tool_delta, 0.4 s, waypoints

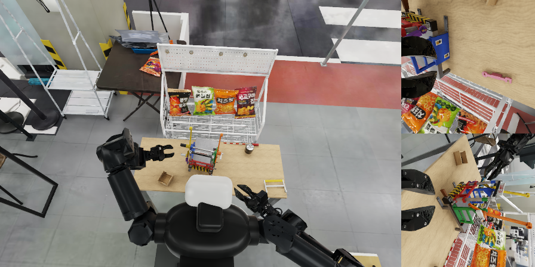R 233 1217 388, -58 42 70, 77 0 63, 22. L -146 1252 631, 49 72 49, -22 -45 87, 27. Camera 1408, 2 85 52, 100 -3 0

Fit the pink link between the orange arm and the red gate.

R500500500500500500499 L546528541503515453501
